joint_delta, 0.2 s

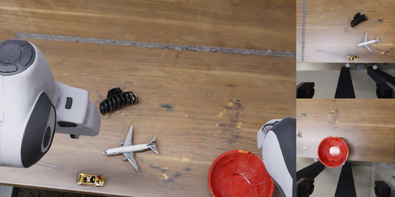R joints 0 -37 0 -158 1 120 44, 332 -248 317, -1 2 -100, 1 -100 -2, 78. L joints 0 -39 0 -158 -1 120 46, 332 244 326, 3 -1 -100, -1 -100 1, 78. Camera 3 25 1135, 46 4 -89, 9 -100 0

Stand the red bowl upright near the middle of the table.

R500506497495502511496462
